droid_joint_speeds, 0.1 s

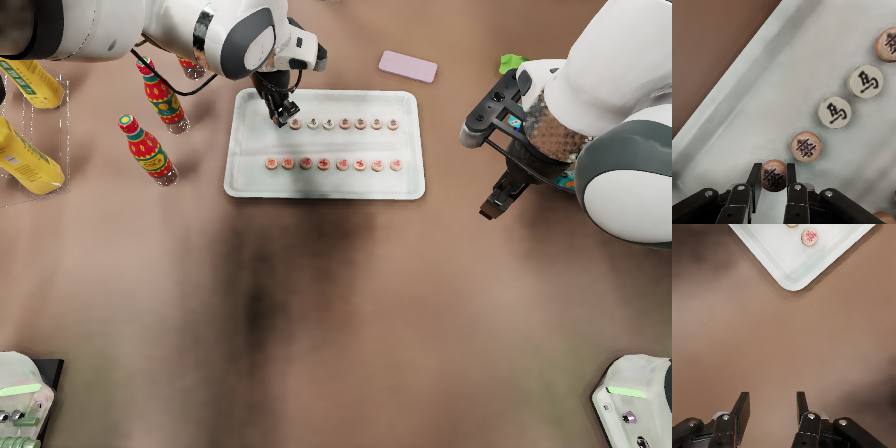R joints 26 -20 19 -157 8 138 -13, 278 -259 173, 0 0 -100, 75 -66 0, 42. L joints -53 45 17 -93 -15 137 21, 555 111 24, 3 1 -100, -76 -65 -2, 24. Camera 0 0 700, 41 -2 -91, 0 -100 2

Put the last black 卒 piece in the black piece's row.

[0.00, 0.00, 0.00, 0.00, 0.00, 0.00, 0.00, 0.53, -0.04, -0.01, 0.04, -0.03, -0.04, 0.04, 0.02, 1.00]
